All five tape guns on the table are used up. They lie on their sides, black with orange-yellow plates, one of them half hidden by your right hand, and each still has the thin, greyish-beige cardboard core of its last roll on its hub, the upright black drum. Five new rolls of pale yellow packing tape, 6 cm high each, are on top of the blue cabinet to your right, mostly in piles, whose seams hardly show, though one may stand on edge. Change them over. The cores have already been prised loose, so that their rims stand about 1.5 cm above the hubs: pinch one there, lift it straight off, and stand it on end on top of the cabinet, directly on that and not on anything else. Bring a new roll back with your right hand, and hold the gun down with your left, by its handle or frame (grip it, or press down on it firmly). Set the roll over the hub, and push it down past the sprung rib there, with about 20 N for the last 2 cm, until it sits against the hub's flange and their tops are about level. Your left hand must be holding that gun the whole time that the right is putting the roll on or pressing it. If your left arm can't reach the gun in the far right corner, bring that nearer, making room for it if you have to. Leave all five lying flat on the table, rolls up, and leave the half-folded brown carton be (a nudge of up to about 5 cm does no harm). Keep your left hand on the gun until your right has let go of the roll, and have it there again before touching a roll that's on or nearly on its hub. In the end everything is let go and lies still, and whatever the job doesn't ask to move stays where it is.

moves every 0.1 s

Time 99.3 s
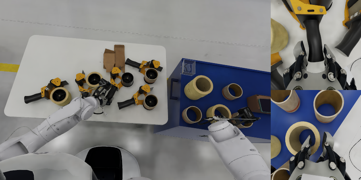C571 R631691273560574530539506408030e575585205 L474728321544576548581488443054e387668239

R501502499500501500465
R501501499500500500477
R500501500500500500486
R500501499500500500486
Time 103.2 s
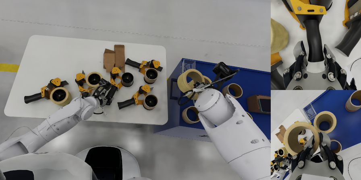C571 R583656310528576558577518439016e570573202 L474728321544576548581488443054e387668239

R476503514500493501490
R476503514500493501490
R473502517500491500490
R467503520500490500490
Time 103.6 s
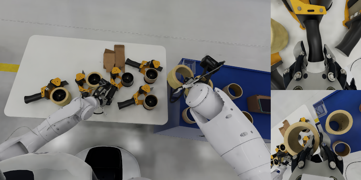C571 R572656317521576561584519449016e572578207 L474728321544576548581488443054e387668239

R478503514501494500490
R477503514501493500490
R473503517500490500490
R467503519500489500490
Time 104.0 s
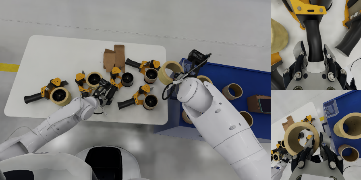C571 R562657324514576564590518459016e575584212 L474728321544576548581488443054e387668239

R478502514501493500490
R477502513500493501490
R473503517500491500490
R467503519501490500490
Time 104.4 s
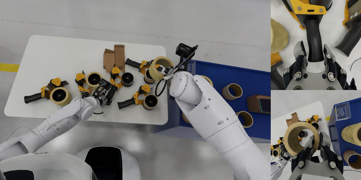C571 R552657332506575566594518471016e576592218 L474728321544576548581488443054e387668239

R478504512500493501490e498503516
R477506512500492500490
R474507516500490498490
R469508518500488497490
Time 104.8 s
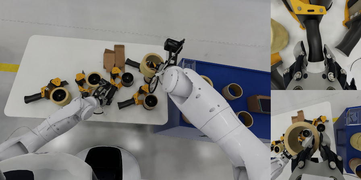C571 R541659338498574567597518484016e574588227 L474728321544576548581488443054e387668239

R480507512500492498490
R481510511500492499490
R476514515500490499490
R472517517500488498490
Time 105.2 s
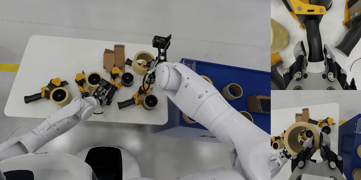C571 R531663345490574566599516498016e569583238 L474728321544576548581488443054e387668239

R482513511500492498490
R484516509500492498490
R480522512500490498490
R478527513500489497490
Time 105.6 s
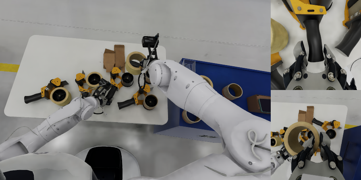C571 R523670350483574565598513511016e564582247 L474728321544576548581488443054e387668239

R486520509500492497490
R489522507500493497490
R488528509501491497490
R486535508500490497490
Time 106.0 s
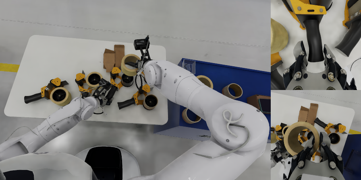C571 R517679354477574563597509524016e559584256 L474728321544576548581488443054e387668239

R492525505500494498490
R495525503500494498490
R495530504501493498490
R495535503500493497490
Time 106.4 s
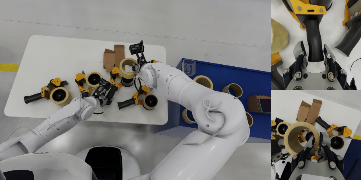C571 R514690356473575561594506533016e554589263 L474728321544576548581488443054e387668239

R496528502500495498490
R498521501501496498490
R500518500500497498490
R501517500500497499490
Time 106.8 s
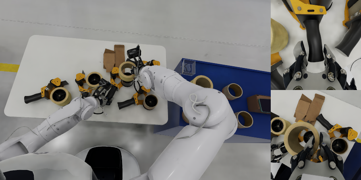C571 R513699357472575560592504539016e551594267 L474728321544576548581488443054e387668239

R501514500
R502511500500499499490
R501509500
R501508500500498499490
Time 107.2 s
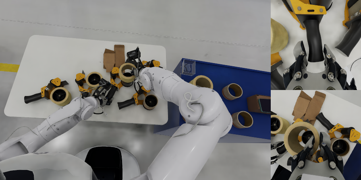C571 R513703357471575560591503540016e550596268 L474728321544576548581488443054e387668239

R500508500
R501509500
R501507500500499499490
R500503500
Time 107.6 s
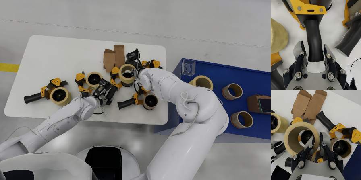C571 R513705357471575559591502542016e549598269 L474728321544576548581488443054e387668239

hold
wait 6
R500509499
R500518498499500500490
R499521498
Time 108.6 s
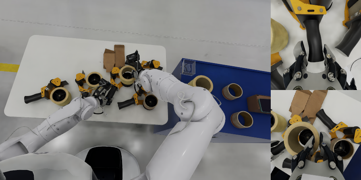C571 R513710357471576558591502542016e547601270 L474728321544576548581488443054e387668239

R499517500
R499519501
R499524500
R499517499500501500517e489509506
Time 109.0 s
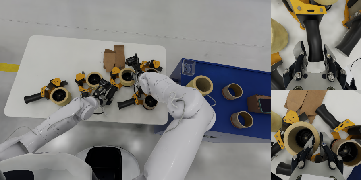C571 R513717357471576559591502542017e545606272 L474728321544576548581488443054e387668239

R500506500500501500517e493501504
R500500500500499500514
hold
hold
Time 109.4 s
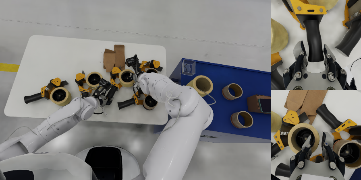C571 R512718357470575559591503542031e543606273 L474728321544576548581488443054e387668239

hold
hold
R495488498500502499540
R490476497501503498540
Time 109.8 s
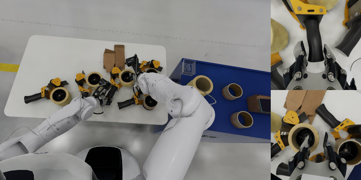C571 R512715357473576560591501540053e543604273 L474728321544576548581488443054e387668239

R477482495503504497537
R472495492503505495518
R469503489502504496507
R481508495
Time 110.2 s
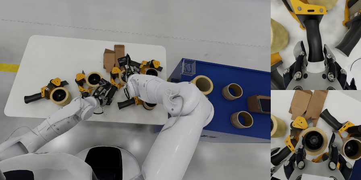C571 R504713355482574564594493534080e541601274 L474728321544576548581488443054e387668239

R492514497e487506506
R499512499e489503505
R499510499
R499510499
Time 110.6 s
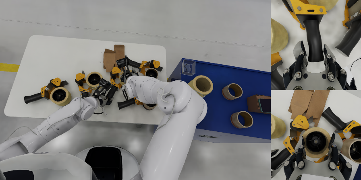C571 R503716355482574565594493534080e537603276 L474728321544576548581488443054e387668239

R499510498
R499510498
R499511497
R499511496e490503504
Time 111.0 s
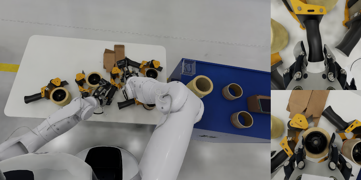C571 R503719355482574565594493533080e536605277 L474728321544576548581488443054e387668239

R499509496e489501504
R499506497
R500504498
R500503497
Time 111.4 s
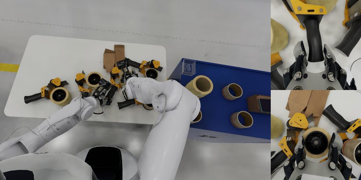C571 R503720355482574565594493534080e534605278 L474728321544576548581488443054e387668239

R500503497
R500503497
R500503497
R500503497
R500503497
R500503497
R500503497
R500503497
R500503497
R500503497
R501488496499500500460
R502473495499501500460
R502473501501501501460
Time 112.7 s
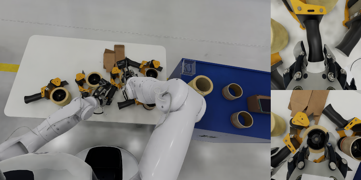C571 R503716353483575564594493533044e537600277 L474728321544576548581488443054e387668239

R511479495501503501475
R522484484500505500487
R525483483500505500500
R525486483500505500500 L500500500500500500515
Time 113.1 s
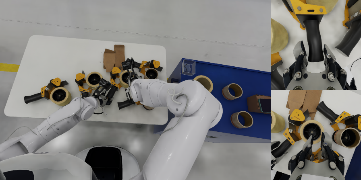C571 R511710346487576564596494528025e543594272 L474728321544576548581488443054e387668239

R527489482501505499500 L500500500500500500515
R527491480500505499500 L500500500500500500513
R526493480500505501500
R527493480501505501500
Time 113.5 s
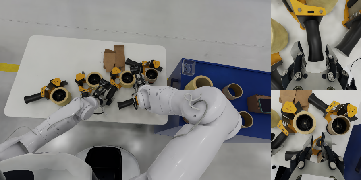C571 R522708337491576565598493521025e551590266 L474728321544576548581488443068e387668239

R528495480500506501500
R526497480500506502500 L499488498
R526497479501505502500 L497476496
R526499478501505502500 L496471496
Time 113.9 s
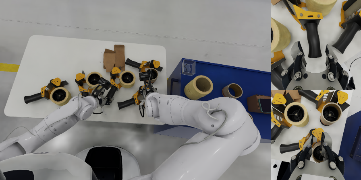C571 R533707327495576565599495513025e558588258 L474722320544576547581488443068e385668240

R526500479501505503500 L498476495500504501500
R526501479501505503500 L502479495499508501500
R526502479501505503500 L503480496499509501500
R525502478501505504500 L507484494499511502500
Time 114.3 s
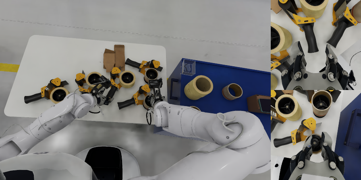C571 R543709317496576565600500506025e565589250 L475713317548578541575488434068e383667242

R526503478501506504500 L511489492498514503500
R519502484501504503500 L509494494499511502500
R508499495e507503488 L511496493499511502500
R501497502e504502494 L516498488497516503500
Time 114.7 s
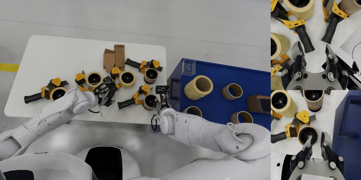C571 R549710311497576565600503502025e568589244 L479711313552580529561489422068e384664247

R499497503 L520498488497518504500
R499497504 L519500491498517504500
R499497504 L511501494499510502500
R499497504 L509503496498508502500
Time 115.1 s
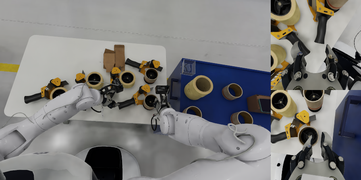C571 R549710311496575566600503502025e569589243 L486711310554583516545489411068e388661252

R500498503 L511505494498509502500
R500498502 L512503495499509502500
L509503496499507501500
L507503497499505501500
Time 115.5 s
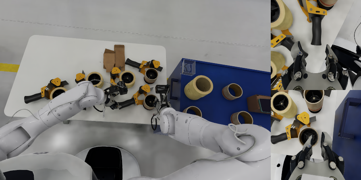C571 R549710312496575566600503502025e569589243 L490713308553584509534488407068e392658255

L507503497499505501500
L507502496499506501500
L507502497499505501500
L507503497499505501500
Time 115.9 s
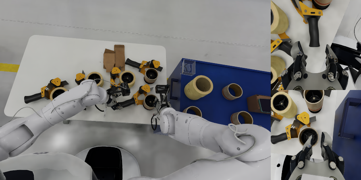C571 R549710312496575566600503502025e569589243 L492714306552585503527487405068e395656257

L505502498499503501500
L502501500
hold
hold
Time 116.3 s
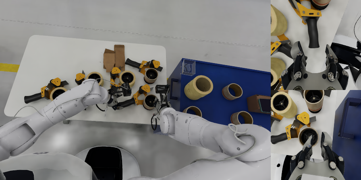C571 R549709312496575566600503502025e569590243 L493714306552585502526487404068e397655257

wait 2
R502512500 L502511500500501500500
R504524501 L503521501500502500500
R503527500 L502526501
R501524500 L502524501
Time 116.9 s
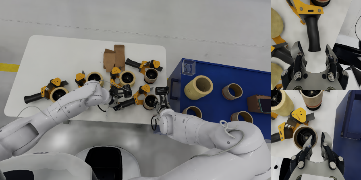C571 R550717312497575567600503502025e568595246 L494722306552585501524487404068e400655257

R499514500500500500475 L503524500
R499505500500500500475 L503524500
R499500501500500500487 L502515500500501500460
L500505500500501500460
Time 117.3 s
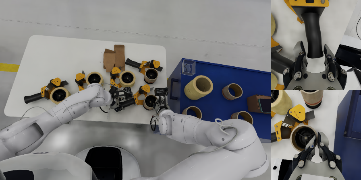C571 R550720312497575566600502502005e568598247 L495729306552585501524487404055e404654257

L500500501500500500460
L500500500500500500460
L500500500500500500460
L500500500500500500460
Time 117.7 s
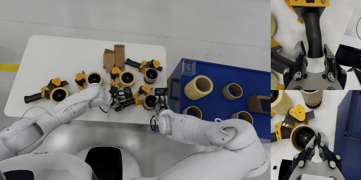C571 R550720312497575566600502502005e568597247 L495729306552585501523487404054e404654257

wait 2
L500499500
L500498500
R500492500 L500498500
R500484500
R500480500
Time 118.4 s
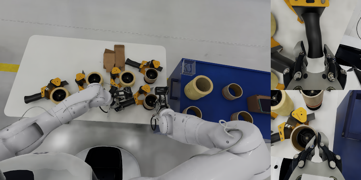C571 R550716312497575566600502502005e569595245 L495729306552586501524487404054e404654257

R501480500
R501481499
R501483499e505489486
R501489498e504493489 Le497497505
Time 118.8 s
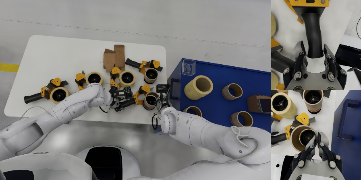C571 R550708313497574567600502502005e570589241 L495728306552585501524486404054e404654257

R501491498 Le497496505
R500492497
R500493497
R500494498
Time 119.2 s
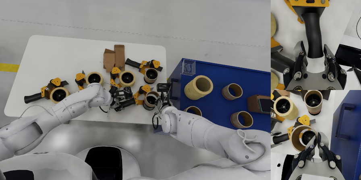C571 R550705313497574567600502502005e570587239 L495728306552585501523487404054e403653258

R501494498
R500494498
R500496497
R500499497
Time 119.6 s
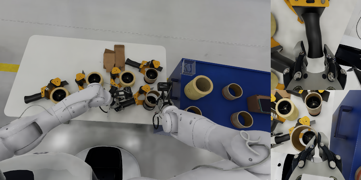C571 R550702313497574567600502502005e569584239 L495728306552585501523487404054e403653258

R500501497
R500501498
R500502497
R500501498
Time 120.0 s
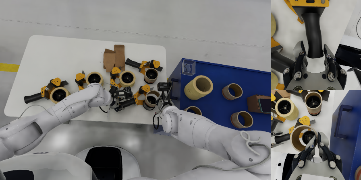C571 R550703312497575567600502502005e569584239 L495728306552585501523487404054e403653258

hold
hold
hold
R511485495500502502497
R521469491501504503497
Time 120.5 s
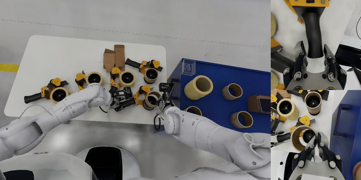C571 R552699310496575566600505501002e569580236 L495728306552585501523487404054e403653258

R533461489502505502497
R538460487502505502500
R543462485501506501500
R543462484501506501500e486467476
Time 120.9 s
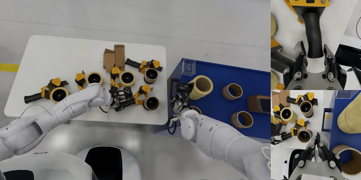C571 R566684304497573568599509494000e564565230 L495728306552585501523487404054e403653258

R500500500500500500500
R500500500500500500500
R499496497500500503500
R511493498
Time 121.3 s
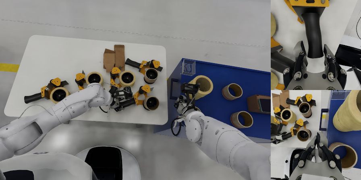C571 R568682303497573568599510493000e563563227 L495728306552585501523487404054e403653258

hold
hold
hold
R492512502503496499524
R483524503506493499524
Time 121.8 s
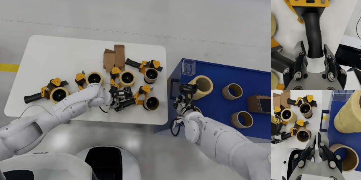C571 R566685304496571570600509497013e565566227 L495728306552585501523487404054e403653258

R482527501505493500519
R483526502505493499500
R483526503506493499500
R483526501506493500500
